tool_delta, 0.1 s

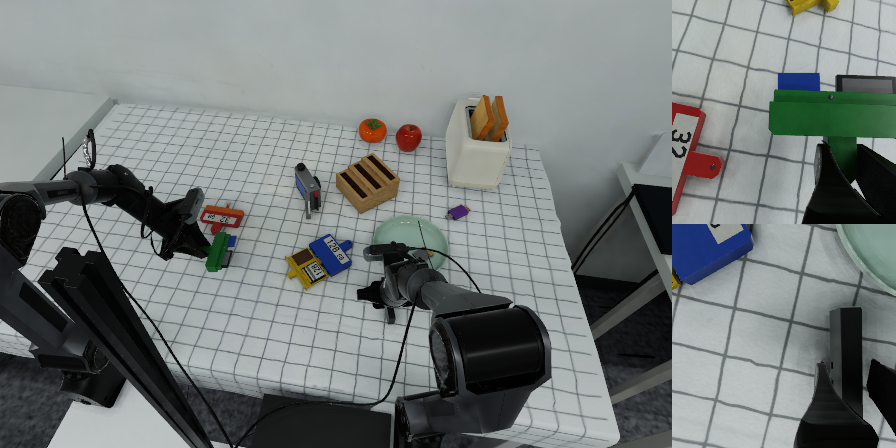R 117 741 386, -1 94 33, 100 -1 7, 32. L -292 695 480, 55 83 -10, -2 -11 -99, 20. Camera 766, 0 78 62, 100 -1 0

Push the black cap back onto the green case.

R498500504500500500499 L500500500500500500480
